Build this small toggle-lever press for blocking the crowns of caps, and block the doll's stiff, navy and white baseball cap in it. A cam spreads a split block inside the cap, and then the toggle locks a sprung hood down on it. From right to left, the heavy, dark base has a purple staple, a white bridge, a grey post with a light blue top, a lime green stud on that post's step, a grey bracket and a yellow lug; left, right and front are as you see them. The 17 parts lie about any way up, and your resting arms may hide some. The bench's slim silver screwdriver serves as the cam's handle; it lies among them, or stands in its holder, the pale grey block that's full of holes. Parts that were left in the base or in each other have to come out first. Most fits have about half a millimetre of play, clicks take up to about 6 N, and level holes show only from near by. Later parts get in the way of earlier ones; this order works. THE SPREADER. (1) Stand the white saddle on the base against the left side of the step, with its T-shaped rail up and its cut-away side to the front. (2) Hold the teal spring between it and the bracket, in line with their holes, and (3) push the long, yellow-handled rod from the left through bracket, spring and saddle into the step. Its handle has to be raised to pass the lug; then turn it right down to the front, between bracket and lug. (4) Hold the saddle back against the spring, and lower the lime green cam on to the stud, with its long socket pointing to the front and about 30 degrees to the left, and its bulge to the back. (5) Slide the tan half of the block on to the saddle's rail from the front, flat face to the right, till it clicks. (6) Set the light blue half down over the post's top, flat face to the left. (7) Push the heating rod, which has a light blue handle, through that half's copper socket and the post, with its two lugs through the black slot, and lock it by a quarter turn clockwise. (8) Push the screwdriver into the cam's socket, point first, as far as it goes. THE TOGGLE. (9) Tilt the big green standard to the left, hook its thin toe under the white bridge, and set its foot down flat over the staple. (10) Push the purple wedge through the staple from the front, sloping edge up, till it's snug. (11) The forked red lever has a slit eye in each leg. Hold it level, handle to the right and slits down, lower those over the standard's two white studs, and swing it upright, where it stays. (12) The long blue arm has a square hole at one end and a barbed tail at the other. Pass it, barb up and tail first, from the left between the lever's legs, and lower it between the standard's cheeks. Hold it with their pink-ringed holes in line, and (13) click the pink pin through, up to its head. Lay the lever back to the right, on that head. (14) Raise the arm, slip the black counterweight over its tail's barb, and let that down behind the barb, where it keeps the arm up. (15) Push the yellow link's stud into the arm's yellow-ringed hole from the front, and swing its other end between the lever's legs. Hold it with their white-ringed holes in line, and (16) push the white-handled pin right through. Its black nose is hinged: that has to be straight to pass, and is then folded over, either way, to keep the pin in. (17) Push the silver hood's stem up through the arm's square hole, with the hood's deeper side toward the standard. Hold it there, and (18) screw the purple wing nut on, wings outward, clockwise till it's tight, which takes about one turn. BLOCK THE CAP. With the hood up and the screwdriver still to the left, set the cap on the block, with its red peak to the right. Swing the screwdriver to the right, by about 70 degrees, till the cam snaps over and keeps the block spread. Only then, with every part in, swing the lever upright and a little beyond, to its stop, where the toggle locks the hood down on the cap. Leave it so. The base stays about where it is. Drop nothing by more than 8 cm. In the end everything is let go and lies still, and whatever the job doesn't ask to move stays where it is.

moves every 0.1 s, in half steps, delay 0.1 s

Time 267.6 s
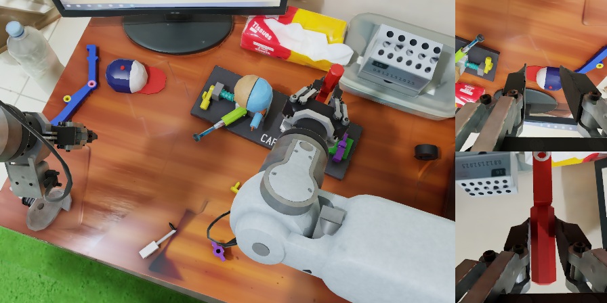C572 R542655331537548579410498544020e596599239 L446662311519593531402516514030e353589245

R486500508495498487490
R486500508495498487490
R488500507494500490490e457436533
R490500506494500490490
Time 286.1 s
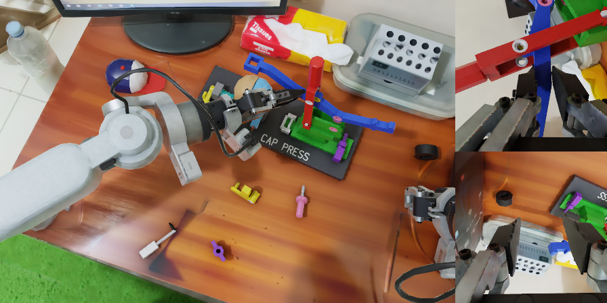C572 R574657286511591540401511503038e603539191 L536671333591521534473596512015e391652258

L503502497
L503502497
L503502497
L503502497
L503502497
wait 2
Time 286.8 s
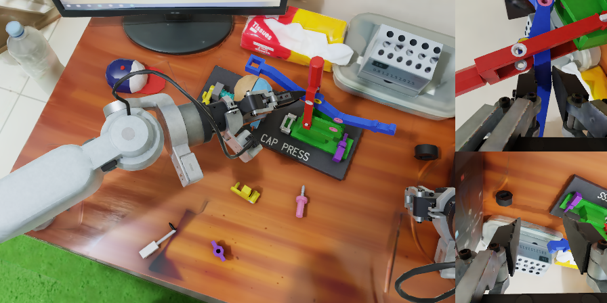C572 R574657286511591540401511503038e603539191 L536671333591521534473596512015e391652258

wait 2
L500502500
L500506500
L499508498
L499510498
L499506503
L500504504
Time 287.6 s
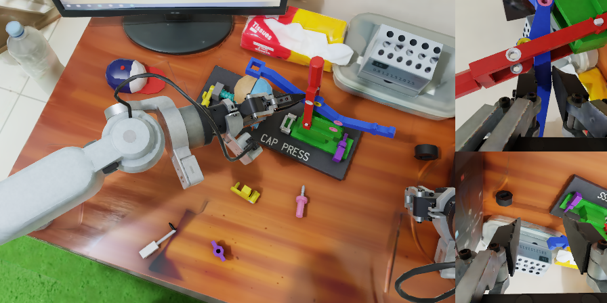C572 R574657286511591540401511503038e603539191 L536673332592521534473596512015e391652257

L500504504
L502502504
L502502504
L502500506
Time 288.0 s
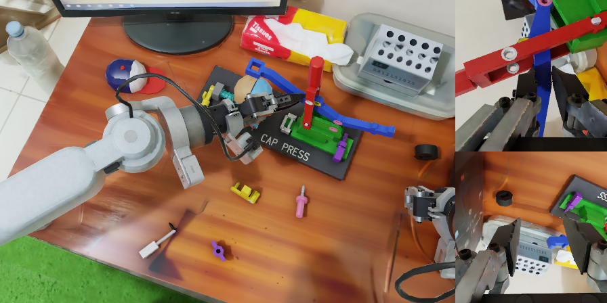C572 R574657286511591540401511503038e603539191 L536673333591522534473596512015e391652257

L500500506
L500500506
L498504505
L496508502
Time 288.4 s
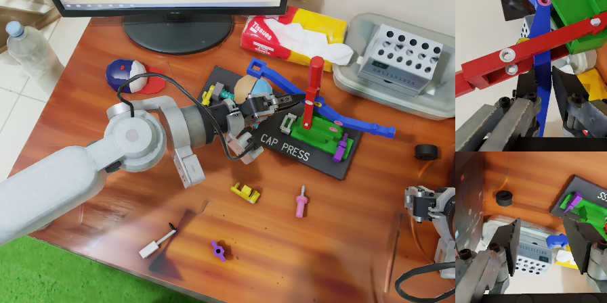C572 R574657286511591540401511503038e603539191 L537674333592522534473596512015e392653257

L496508502
L496506502
hold
hold
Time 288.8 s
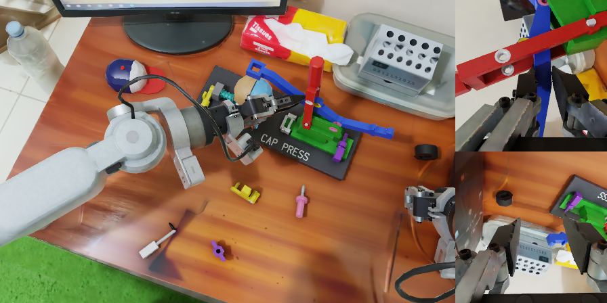C572 R574657286511591540401511503038e603539191 L537675333592521534473596512015e392653257

hold
L499504503
L500510500
L500514500
L500514500
L500512500
